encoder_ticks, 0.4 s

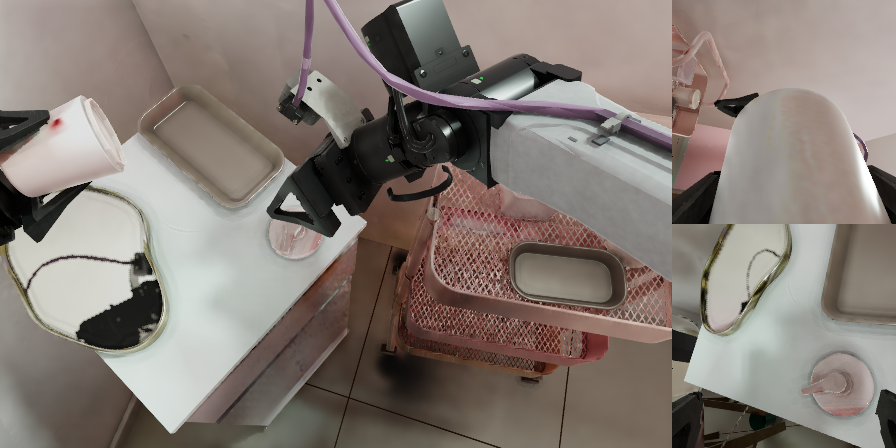R joints 31 104 77 -32 -39 -13, 319 6 163, 2 74 -67, 82 -39 -41, 89. L joints 15 80 26 52 76 -103, 314 225 231, 49 -87 -1, 22 11 97, 69. Camera 83 -38 607, 40 1 -92, 2 -100 -1
2401,3235,2929,1681,1606,1902,89,2219,2960,2343,2642,2913,881,69

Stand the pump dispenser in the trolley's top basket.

2488,3380,3113,1459,1838,1978,90,2221,2944,2333,2640,2927,881,52
